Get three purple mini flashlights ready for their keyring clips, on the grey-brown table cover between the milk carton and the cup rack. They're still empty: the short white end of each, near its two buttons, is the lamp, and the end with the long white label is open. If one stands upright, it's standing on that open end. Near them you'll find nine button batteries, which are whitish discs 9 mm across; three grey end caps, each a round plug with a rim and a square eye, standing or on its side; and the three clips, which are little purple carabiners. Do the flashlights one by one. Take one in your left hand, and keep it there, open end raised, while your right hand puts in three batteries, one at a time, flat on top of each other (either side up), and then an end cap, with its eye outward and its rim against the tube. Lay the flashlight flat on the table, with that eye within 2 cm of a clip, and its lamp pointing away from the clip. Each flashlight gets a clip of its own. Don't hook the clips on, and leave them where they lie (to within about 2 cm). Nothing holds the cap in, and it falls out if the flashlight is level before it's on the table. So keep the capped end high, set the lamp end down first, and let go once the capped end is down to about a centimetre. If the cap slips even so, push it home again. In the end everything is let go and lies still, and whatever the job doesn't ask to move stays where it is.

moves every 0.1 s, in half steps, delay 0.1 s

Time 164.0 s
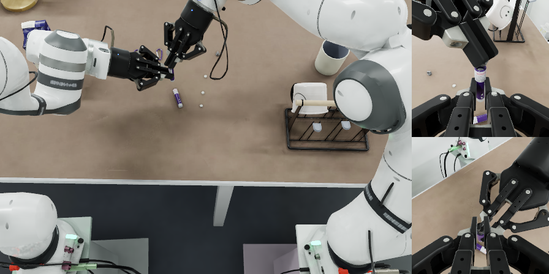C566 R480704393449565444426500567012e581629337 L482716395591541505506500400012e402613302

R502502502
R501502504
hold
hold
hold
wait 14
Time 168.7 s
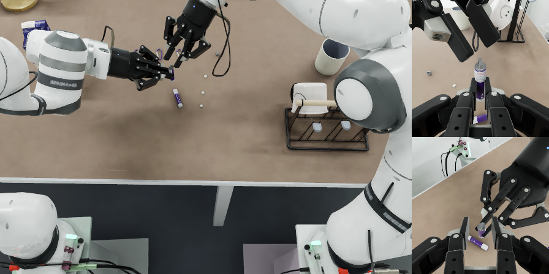C566 R483702395450566444425500567033e582629337 L482716395591541505506500400012e402613302

R574496561
R567506552
R569516544 L498498502500498502490
R571522538503496505500 L495494505499496506490
R578524535503496505500 L493490507499494508490
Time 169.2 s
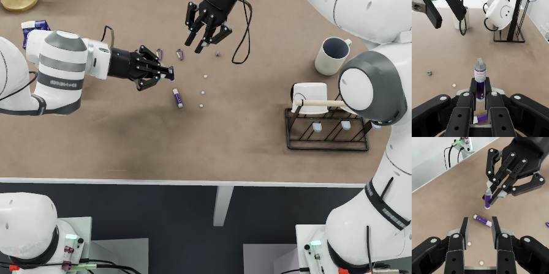C566 R496701405449566444427502568033e586631340 L481716396591541506506500400012e402613302

R561518525503496505500 L495488503499494508490
R563516525503494505500 L491478505496490514490
R567518526503494505500 L487470508493486519490
R577522529506494503500 L482460510492482525490
R561518525503496505500 L484462500495486522490
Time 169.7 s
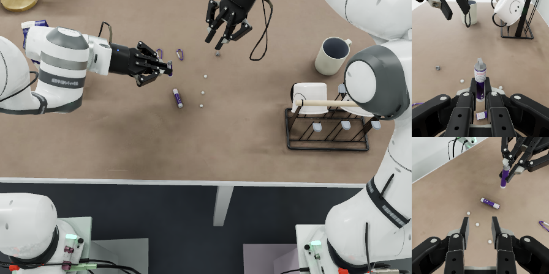C566 R510705411449565444427502568033e590632343 L480716399588546511512501401012e402613301

R563518525503496505500 L480460499495486523490
R567520528503494505500 L476462501494484525490
R576522531505494505500 L471462504492480529490
R561516527503494505500 L478466501495484523490
R563518529503494505500 L477466503493482523490
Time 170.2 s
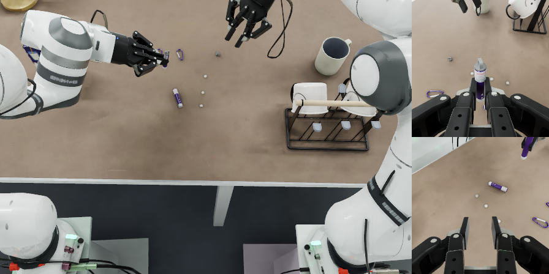C566 R523709416449565444427502568033e593634345 L477710403580558517521500402012e403612293

R567520530503494505500 L473468504492480525490
R576522533505494505500 L470466510490478529490
R561518527503496505500 L475468505493482523490
R536510517503496505500 L470478510490478527490
R513504508503494505500 L459492516487472533490
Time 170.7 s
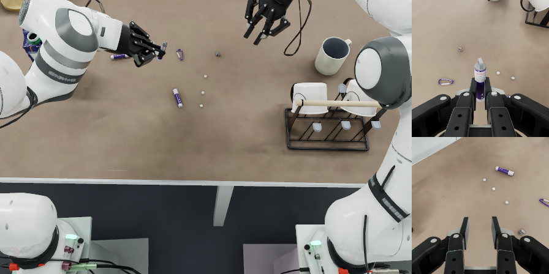C566 R536713421449565444427502569033e597637348 L475706406569569522530500405012e405612288

R499500504506494503500 L454514522485466538490
R498498502506494503500 L456530526482464540490
R498498500506494503500 L456544528480464540490
R498500500506494503500 L457554530478464539490
R498500500504494503500 L460560537477464537490
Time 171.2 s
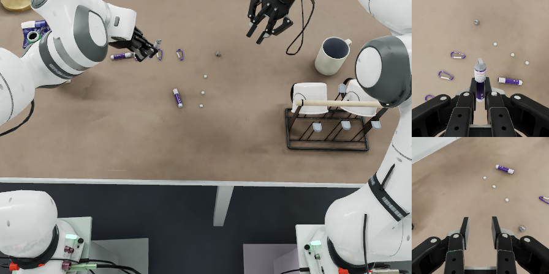C566 R537713422449565444427501568033e598637348 L468710409546585525547500412012e407613288

L462562541475464535490
L465562546473462533490
L466560544471462530490
L468560542470462528490
L466560540468464528490
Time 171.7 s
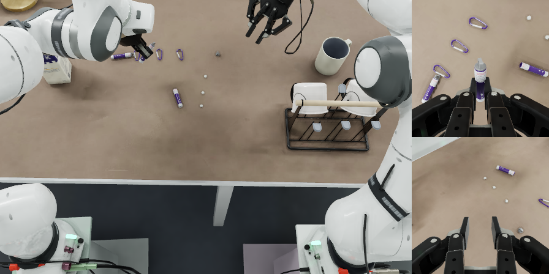C566 R537713422449565444425500567033e597637348 L462721415519596519565502424012e407614302

L469562536468466524490
L473560533471470520490
L480548525476476515490
L485542518484482512490
L488534510490486511490
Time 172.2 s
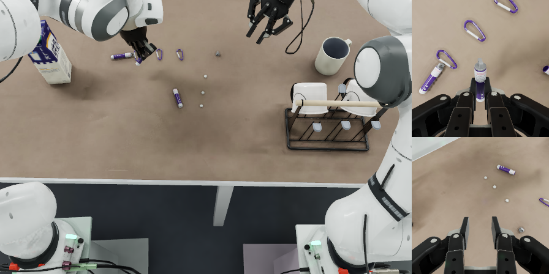C566 R537713422450565443425500566033e597638349 L457732420505600504576498435012e399618323

L488528502494490511490
L486522500497492510490
L484516500499492510490
L484514502499492510490
L483516504501492510490
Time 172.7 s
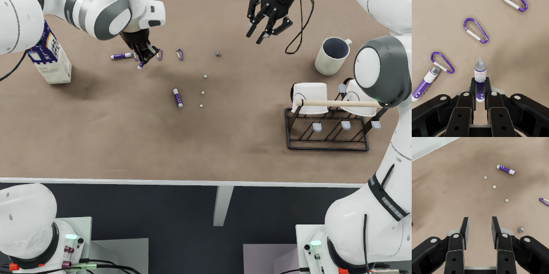C566 R537713422450565443425500566033e597638349 L458738421504600500578497438012e397622329

L485518504501494510490
L487514504501494508490
L489508505501494508490
L489502507501494506490
L489500507501494506490
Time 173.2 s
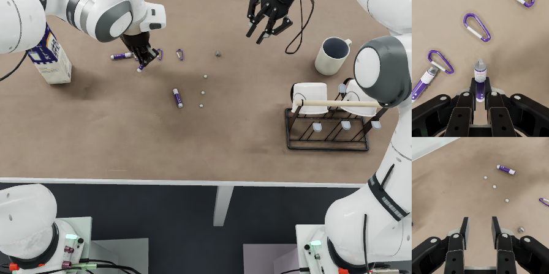C566 R537713422450565443425500566033e597638349 L457741421503600499578497438012e397622331

L489498507503494507490
L489498507501494506490
L489498505501496506490
L494500501
L494500499
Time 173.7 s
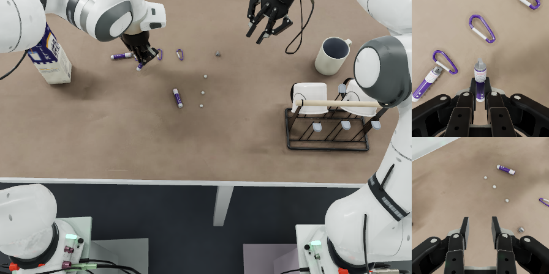C566 R537713422450565443425500566033e597638349 L456740422501600500580499440012e397623331

hold
hold
hold
hold
hold
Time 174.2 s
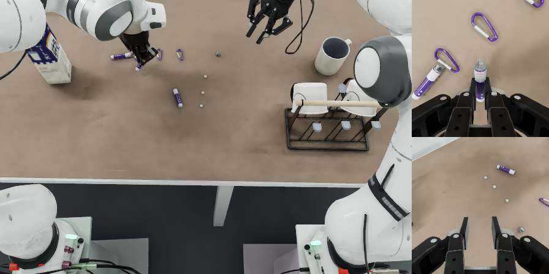C566 R537713422450565443425500566033e597638349 L456740422500600500580500440012e397623332

hold
L502504500498500502490
L502508500495500505490
L502516500489500509490
L506520503487500508490
L507518505489500505490
L509518507487498504490
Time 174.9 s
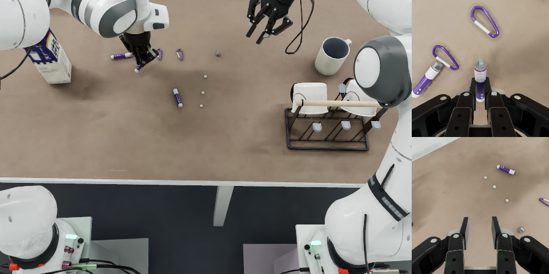C566 R537713422450565443425500566033e597638349 L455742421495600495580501440012e398625335

L505518507487498508490
L505514507489500507490
L509510507487500508490
L509508505485500508490
L507506505482500510490
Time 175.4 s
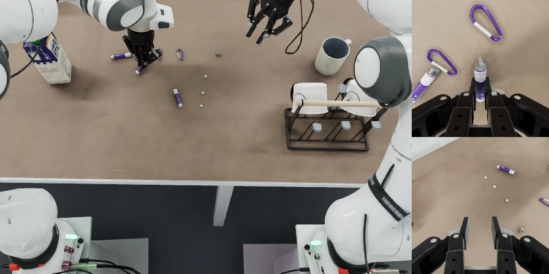C566 R537713422450565443425500566033e597638349 L455745421489599487580501440012e398630341

L509506507482500512490
L511504508489500507490
L511504508493500503490
L509500505
L506500503
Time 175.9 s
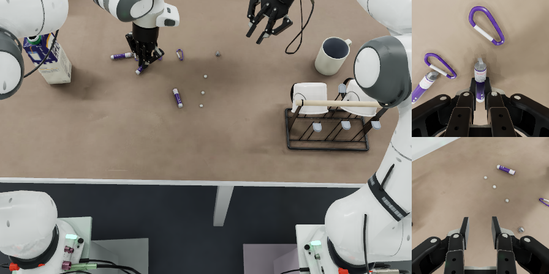C566 R537713422450565443425500566033e597638349 L455746422483596479580501440012e401635347

L506500501
L506500501
L506500501
L506500501
L504500499
L504500499
L502500498500500498514
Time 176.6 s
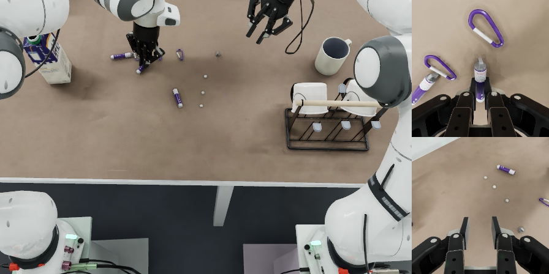C566 R537713422450565443425500566033e597638349 L456746422483596479580501440012e401635348

L502498498500500498514
L502498500500500498514
L502498500500500498507
L500488498
L499478496
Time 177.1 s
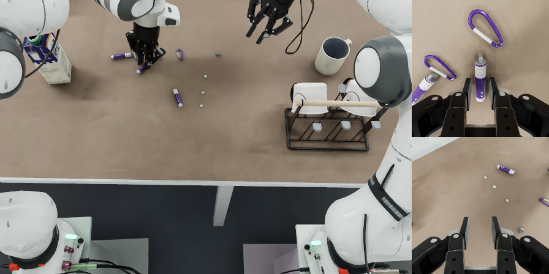C566 R537713422450565443425500566033e597638349 L456746422483596479580501440026e401635347

L488470482
L476464466
L459468444
L446474426
L449480432
L450492436500502500477
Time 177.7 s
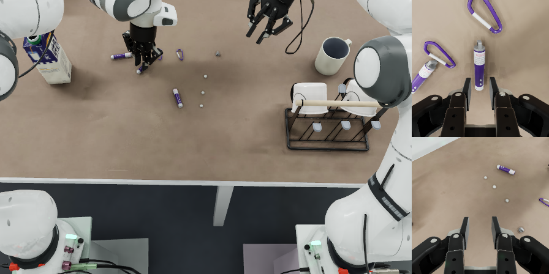C566 R537713422450565443425500566033e597638349 L453744419484596478581500441026e400632344

L456500441500502498477
L470512457500502498478
L482518471500502498492
L488516482
L495510493
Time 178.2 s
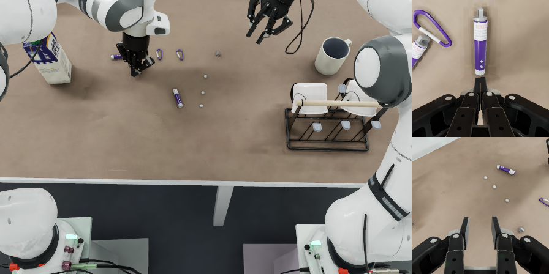C566 R537713422450565443425500566033e597638349 L449746413483596478580501441003e398628339

L498506502
L499506504
L503508508
L506508513
L508506517
L504506515
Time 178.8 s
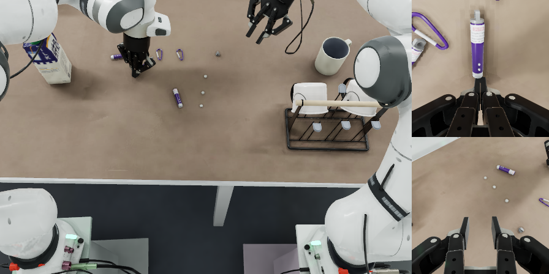C566 R537713422449565443425500567033e597638349 L450746413484596478580500440003e398629340

L500504512
L497504508
L493502505
L493502505
L493500505
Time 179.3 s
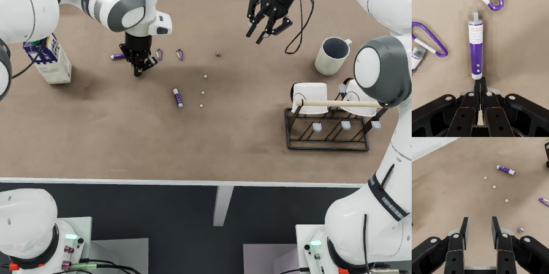C566 R537713422449565443425500567033e597638349 L451747414485596478580499441003e399630341

L493500503
L496500501
hold
hold
hold
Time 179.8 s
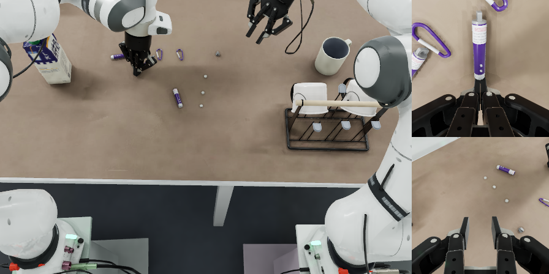C566 R537713422449565443425500567033e597638349 L451747415484596479580500440003e399630341

L495492495
L491484491
L491474489
L491466489
L496448487500496500497
L503434482498494498497
L520434471498480498533
L534440460497468495536
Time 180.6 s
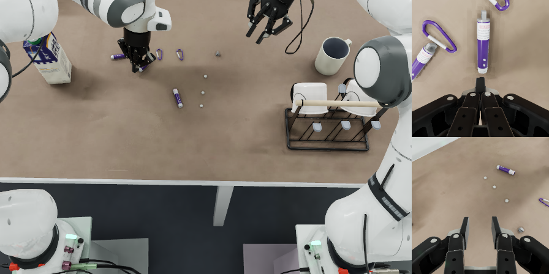C566 R537713422449565443425500567033e597638349 L451743416483596479581501441001e399629340

L547454452497456495535
L556464447495450495523
L560470446492448497511
L560470444492446497500
L560470446492446497500
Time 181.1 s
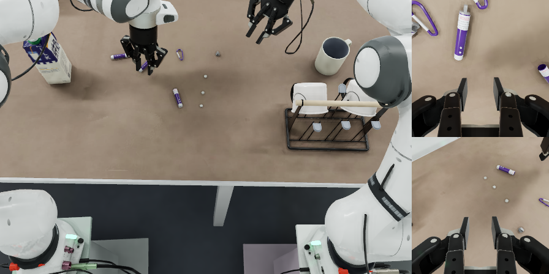C566 R537713422449565443425500567033e597638349 L460737410491596474593499464036e401627337

L560468446492444499500
L558468448490444499500
L560468448490444501500
L558468448488446500500
L558468448488446500500
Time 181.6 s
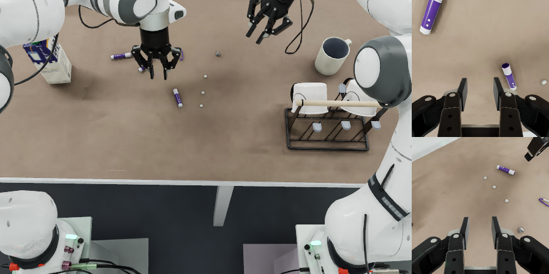C566 R537713422449565443425500567033e597638349 L471734403501595468600498496036e403626336

L558470450488446500500
L555472451488448502500
L544492458490456501500
L533510466492466501500
L520516475494476499500
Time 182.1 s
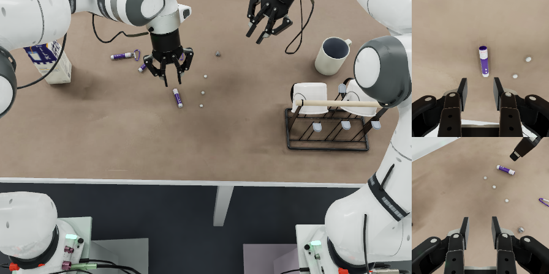C566 R537713422449565443425500567033e597638349 L481732396509592462597500524036e404626335

L511524481496482497500
L508528487499486496500
L508530489499490496500
L510528489499490496500
L510526489499492496500
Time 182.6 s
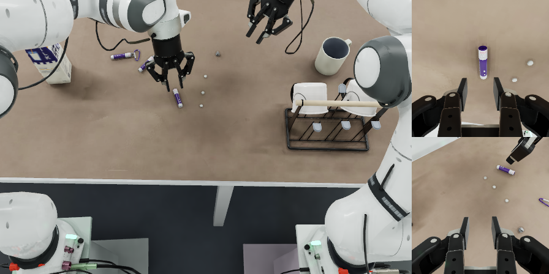C566 R537713422449565443425500567033e597638349 L482735395510592462596502529036e405626335

L509524491499492496500
L509524491499492496500
L507522491499492496500
L507516493500492498500
L505510493500492498500
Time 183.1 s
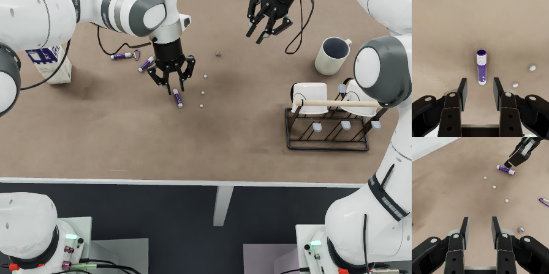C566 R537713422449565443425500567033e597638349 L483739395511591461595501530036e405627337

L505506493500492498500
L505504493500492498500
L505504493500492498500
L503504492500494498500
L503500492
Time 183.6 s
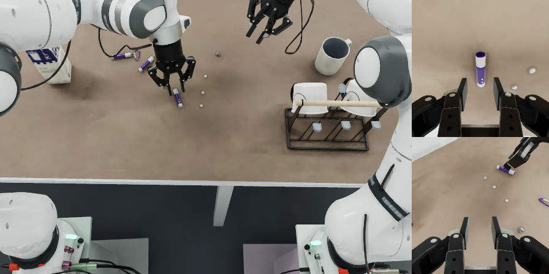C566 R537713422449565443425500567033e597638349 L483740395512592461595501531036e405627337

L501498494
L499494496
L496494497
L494492499
L494494499
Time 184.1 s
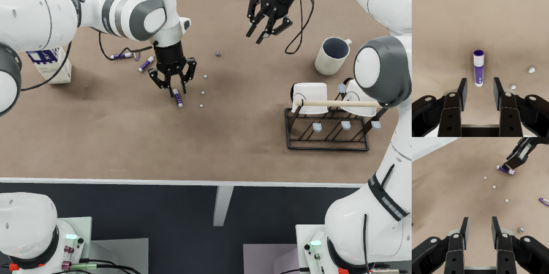C566 R537713422449565443425500567033e597638349 L484741394513591461594500533036e405627337

L494496499
L496498499
hold
hold
hold
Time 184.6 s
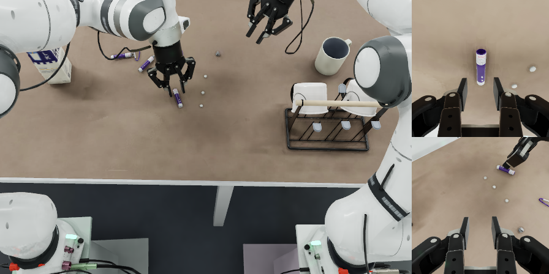C566 R537713422449565443425500567033e597638349 L483740394513592462594501533036e405626336

hold
L502506500
L502512500
L502522500
L502528502
L504530503
L506526503
L507526505
L509528505
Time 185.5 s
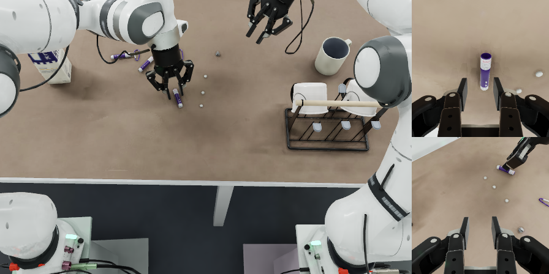C566 R537713422449565443425500567033e597638349 L482743393513592462594501534036e405626336

L511532508
L511534508
L511530508
L511524508
L511518508
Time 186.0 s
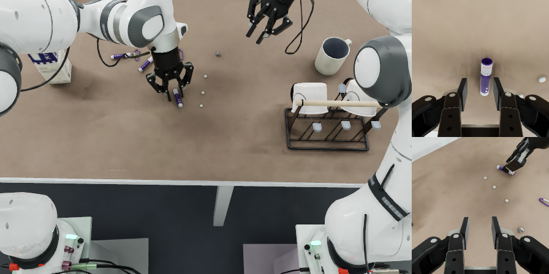C566 R537713422449565443425500567033e597638349 L482745393514591462594501535036e405627337

L509516507
L509512507
L505510509
L503504510
L503500510
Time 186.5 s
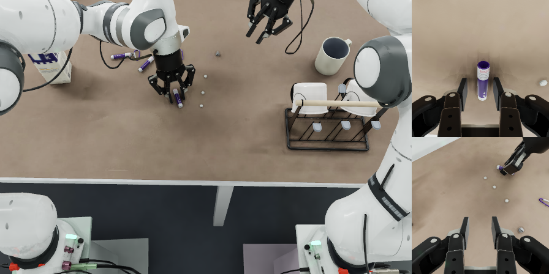C566 R537713422449565443425500567033e597638349 L483747393513591462594500533036e405628339

L501498506
hold
L498498498
L497498495
L497498495
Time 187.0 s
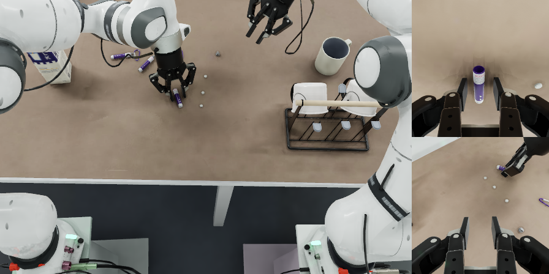C566 R537713422449565443425500567033e597638349 L484748394513592462594500533036e405629340

L497498495
L497498495
L497498495
L496498497
L496498497
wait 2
L498498500500500500464
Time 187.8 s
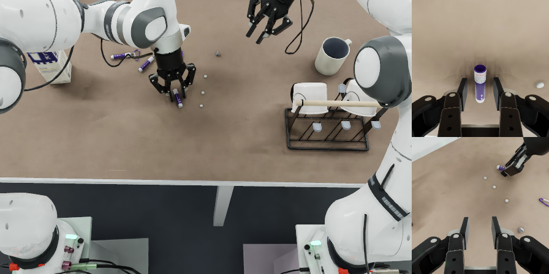C566 R537713422449565443425500567033e597638349 L483748394513591462595500533036e405629340

L498498500500500500464
L498498500500500500464
L498500498500500500480
L498500498500500500488
L498500500500500500488
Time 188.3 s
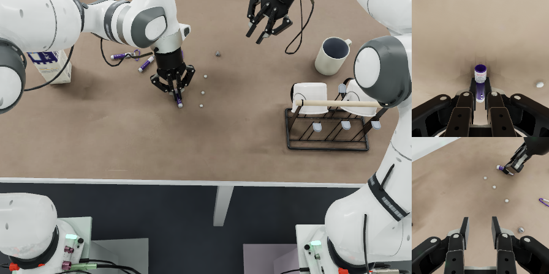C566 R537713422449565443425500567033e597638349 L483747394513591461595500533012e405629340

L498500500500500500488
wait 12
L498488500
L500476500
L500458500503504494490
L504440501504508488490
L506440499507516477490
L509446495510522469490
L507458491513526463490
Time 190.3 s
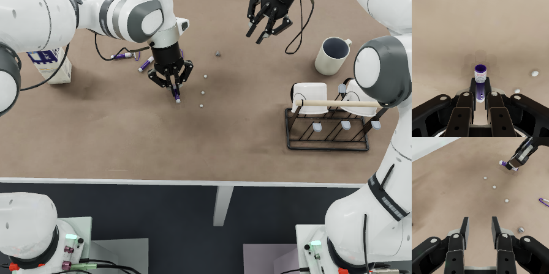C566 R537713422449565443425500567033e597638349 L482741395515592463596495526012e404627337

L507470491516528460490
L509476491518528458490
L509478493520528460490
L509478495524526461490
L508478497526526461490
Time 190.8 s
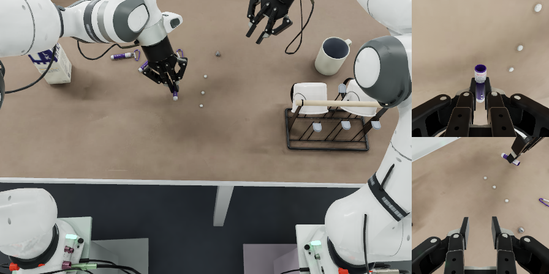C566 R537713422449565443425500567033e597638349 L482736394530589465595470504012e401622330

L508476497528526461490
L507476497529526464490
L506476499531526464490
L504476499533526466490
L504476501533524466490
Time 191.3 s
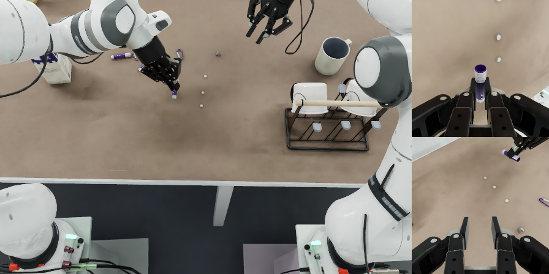C566 R537713422449565443425500567033e597638349 L483733394545584471583448479012e399619324

L504476501535522467490
L504476503537522469490
L502478502539522469490
L502478502538522471490
L501478504540520471490
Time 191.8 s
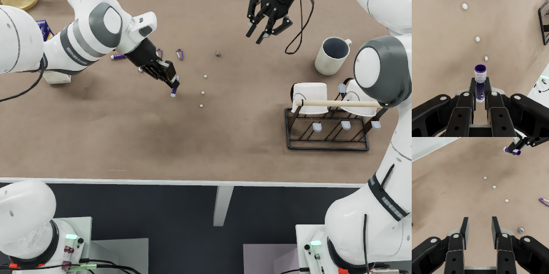C566 R537713422449565443425500567033e597638349 L483729394560577477563438453012e400616317

R486508496 L503476505540518473490
R473514492 L503476505540518473490
R449528487 L502476502538516477490
R429540486 L502478500535516479490
R423542485 L502478500531512482490
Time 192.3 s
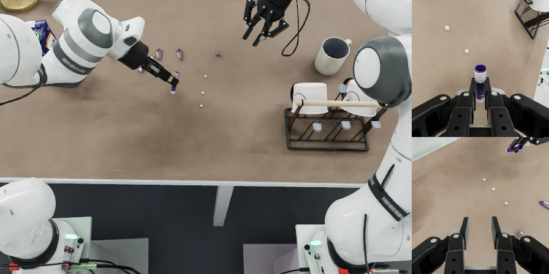C566 R534715420449565443425499566033e597638349 L483726395570569485543442431012e402615312

R417546484 L502478500529510482490
R413546486 L500476500529510482490
R413548488 L500476500529510482490
R411552489 L498476500529510482490
R408556491 L498476502531510482490
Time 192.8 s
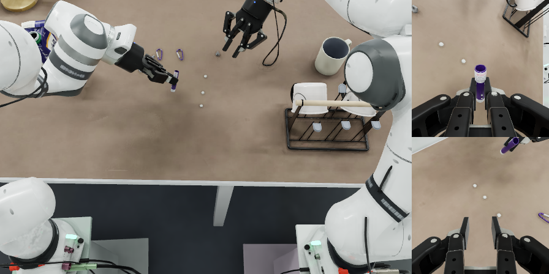C566 R519722416451566443424500565033e592638348 L483724395577563490529452417012e404614308

R414556494 L498476502529508482490
R422566495 L498474502533510480490
R434570499 L498474500535510481490
R449560503 L498476500531506484490
R463556507 L498476500531506484490
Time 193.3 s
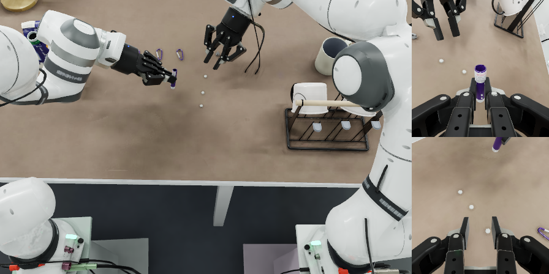C566 R507732412451566443424500565033e587641350 L482722395583555495516468407012e405614306

R474552511 L500476500531506484490
R478548513 L500476502531504484490
R482536512 L500480502520502489490
R482534512 L500482502520502489490
R484532510 L502480502522502489490
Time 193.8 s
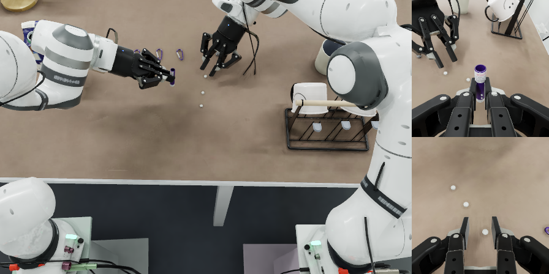C566 R505739412450566443425501566033e586644352 L482720395587549499509483402012e405613304

R484532510 L502478502524502489490
R484532510 L502480500522500489490
R485532508 L502480500518500490490
R487534508 L502482500515498492490
R489532509 L502484500513498492490
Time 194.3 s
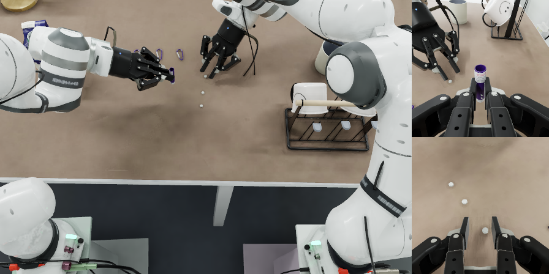C566 R505742412450565443426502567033e586645353 L482718395590543502505495400012e405613303

R489528509 L502484500509498493490
R489522509 L502486500505498495490
R488520510 L502486502
R488518510 L504488503
R488516510 L504488503
